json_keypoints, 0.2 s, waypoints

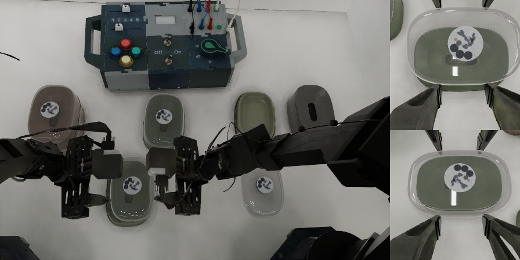R 180 6 67, -1 63 -77, 100 1 0, 47. L 179 115 66, -1 -47 -88, -100 -1 2, 48. Camera 4 -2 767, 39 -9 -92, -4 -100 8
{"right": {"points": [180.3, -70.4, 159.4, 145.9, 5.4, 66.7, 213.2, 6.1, 66.7]}, "left": {"points": [179.9, 171.5, 172.0, 144.5, 114.9, 66.7, 212.6, 115.8, 65.3]}}

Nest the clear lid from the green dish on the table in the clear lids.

{"right": {"points": [179.6, -134.5, 172.6, 144.8, -56.8, 81.7, 211.4, -55.3, 81.9]}, "left": {"points": [180.0, 93.2, 188.9, 144.3, 35.1, 84.5, 212.4, 33.4, 84.3]}}
